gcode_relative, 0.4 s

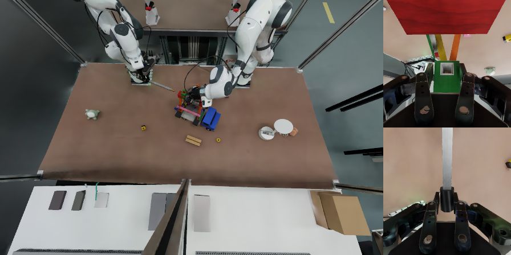R 246 -329 288, 4 2 -100, 92 -40 3, 24. L 383 -18 282, -30 -64 -71, 91 -42 0, 40. Camera 877 25 1053, -31 0 -95, -2 100 0

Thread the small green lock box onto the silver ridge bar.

T1 G91 G1 X3.5 Y7.3 Z-0.1 A0.0 B0.1 C-0.3 S0.0
T2 G91 G1 X-0.7 Y0.0 Z0.1 A-0.1 B0.0 C-0.2 S0.0
